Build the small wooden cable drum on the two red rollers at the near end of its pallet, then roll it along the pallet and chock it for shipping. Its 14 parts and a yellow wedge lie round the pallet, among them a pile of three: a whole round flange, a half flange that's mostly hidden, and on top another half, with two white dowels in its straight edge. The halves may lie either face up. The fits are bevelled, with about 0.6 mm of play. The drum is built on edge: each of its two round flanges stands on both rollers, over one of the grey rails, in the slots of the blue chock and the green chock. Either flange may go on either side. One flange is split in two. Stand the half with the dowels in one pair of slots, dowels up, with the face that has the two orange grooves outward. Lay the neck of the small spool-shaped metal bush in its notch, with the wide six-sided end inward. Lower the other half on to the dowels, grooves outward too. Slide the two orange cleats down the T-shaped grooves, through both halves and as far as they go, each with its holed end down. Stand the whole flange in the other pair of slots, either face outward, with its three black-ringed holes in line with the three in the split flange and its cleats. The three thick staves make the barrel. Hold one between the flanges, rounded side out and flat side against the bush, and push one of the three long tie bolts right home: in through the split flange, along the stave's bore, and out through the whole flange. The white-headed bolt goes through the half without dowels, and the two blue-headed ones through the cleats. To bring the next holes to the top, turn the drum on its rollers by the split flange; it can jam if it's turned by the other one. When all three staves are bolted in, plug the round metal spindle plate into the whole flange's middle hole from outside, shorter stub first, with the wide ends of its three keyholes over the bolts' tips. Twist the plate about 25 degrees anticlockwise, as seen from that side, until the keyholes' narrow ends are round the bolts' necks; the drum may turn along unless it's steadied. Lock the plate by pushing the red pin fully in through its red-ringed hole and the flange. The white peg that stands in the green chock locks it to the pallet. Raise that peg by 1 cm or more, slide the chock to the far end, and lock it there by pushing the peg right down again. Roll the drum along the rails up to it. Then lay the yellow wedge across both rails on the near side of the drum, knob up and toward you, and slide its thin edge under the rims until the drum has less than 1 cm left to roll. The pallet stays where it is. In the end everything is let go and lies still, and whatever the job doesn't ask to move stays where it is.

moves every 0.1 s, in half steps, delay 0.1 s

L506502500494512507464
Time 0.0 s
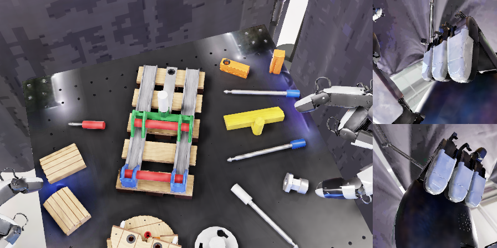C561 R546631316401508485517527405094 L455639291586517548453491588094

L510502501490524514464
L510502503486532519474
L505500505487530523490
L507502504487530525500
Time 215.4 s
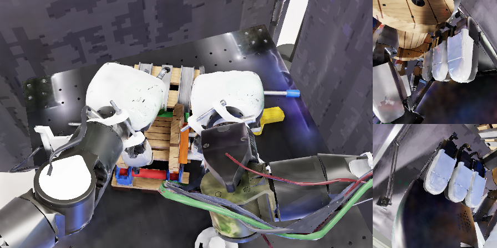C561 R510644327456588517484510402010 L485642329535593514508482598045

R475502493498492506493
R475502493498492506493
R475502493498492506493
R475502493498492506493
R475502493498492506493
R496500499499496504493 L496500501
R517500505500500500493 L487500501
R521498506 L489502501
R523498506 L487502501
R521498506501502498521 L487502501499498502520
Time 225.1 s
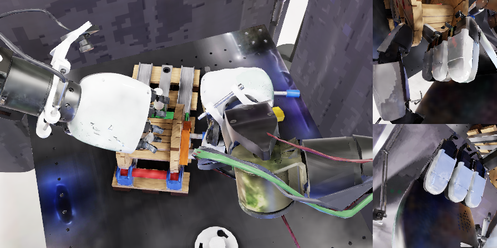C561 R511644326450587503490498400013 L478639328501599513600500491012

hold
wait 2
L501498502496500501492
L501496502491500502492
L503498505489500501492
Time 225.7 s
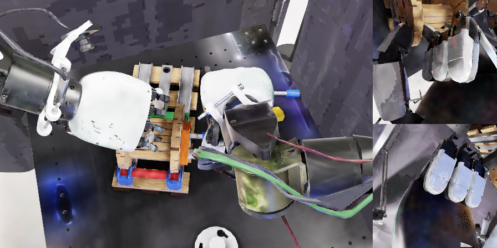C561 R511644326450587503490498401012 L478638328501600510600500491012

L503498505489502501492
R496498501 L503498505489502501492
R492498500 L505496505491500502492
R489498501 L503496503
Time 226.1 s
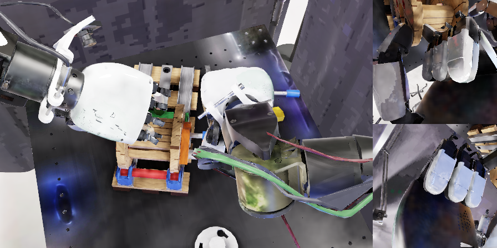C561 R511644326450587503490498401012 L478638329500600503600501491012

R487500501
R485498500
R484498500
R486498498
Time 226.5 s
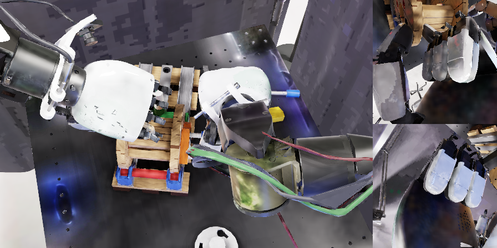C561 R510644326451587503490498401012 L478638329499600502600501492012

R490498497
R494498498
R494498498
R494498498
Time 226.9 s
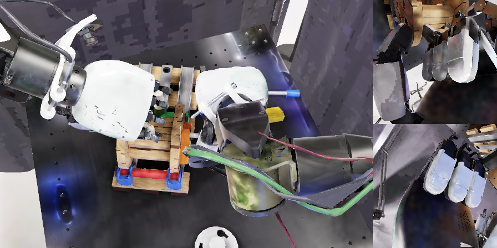C561 R510644326451587503490498401012 L478638329499600502600501491012

R494498498
hold
hold
hold
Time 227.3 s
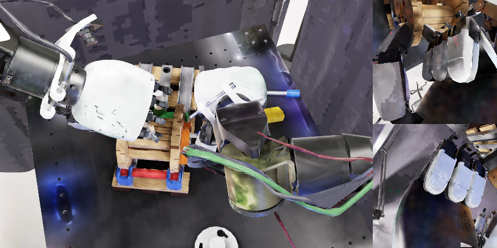C561 R509644326451587503490498401012 L478638329499600502600501491012

hold
hold
R493500502 L502502501
R487500503499500498491 L504504501
R487500501 L504504501
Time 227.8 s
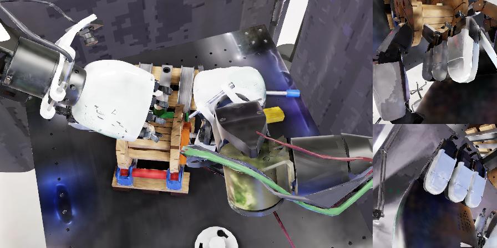C561 R508644326451587502490497401012 L478638329499600502600501492012

R487502501509500496491 L504504499
R487502501522500496491 L504502499
R487502501531500494491 L507502498
R489502501535500495491 L509502498
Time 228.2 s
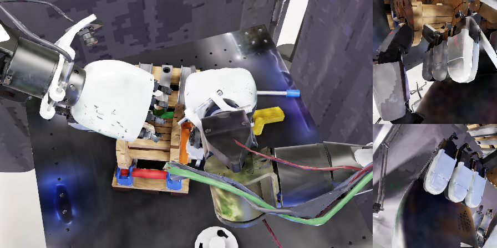C561 R506644327453588513489508401012 L478638329499600502600501492012

R490502499521498498491 L509502498
R490500499508498500491 L509502498
R492502500 L509502498
R492502500 L509502498
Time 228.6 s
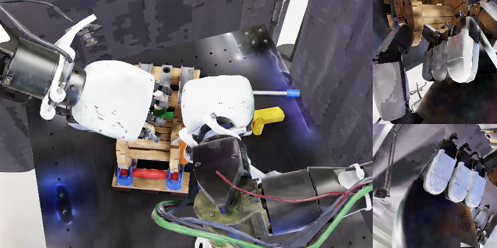C561 R506644327455587521488517402012 L478638329499600502600501492012

R492502500 L509502498
R492502500 L507502498
R492502500 L506502500
R492500500 L506502500
R494500500 L506500500
R494502500 L506500500
R492502498 L506500500
R494500500 L504500499
R492500500 L504500499
R494500500 L504500499
R492500500 L504500499
R492500500 L504500499
R492500500 L504500499
R492500500
R492500500
R498498501487498503491 L502500501
R501498504474500503491 L502498501
R499500504465502505491
R497500503465502505491
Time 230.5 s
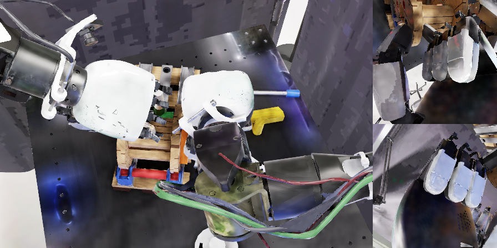C561 R507644327455589509488504401012 L478638329499600502600501492012

R497500503478500504491
R497500503493500504491
hold
hold
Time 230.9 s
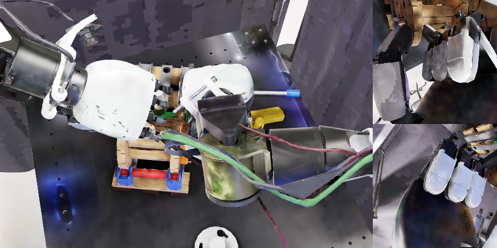C561 R506644327455589501488495401012 L478638329499600502600501492012

hold
R497500503
R497498503
R497498503
R497500503
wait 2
R497498503
R497498503
R502502499 L494500500
R510504494500500500492 L487498501
R507504496500500500520 L489498501
R507502498499500498520 L489500501
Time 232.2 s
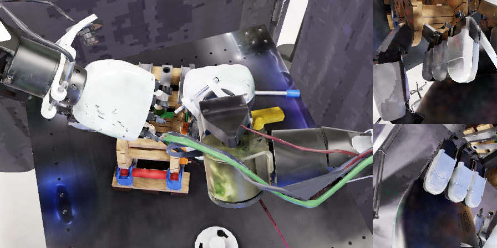C561 R506644327453588501488495401012 L478638329499600502600501492012

R507502498499502498515 L489500501
R513502497499504496509 L489498501
R516502500499504496507 L489498501
R516502500499504496505 L489500501
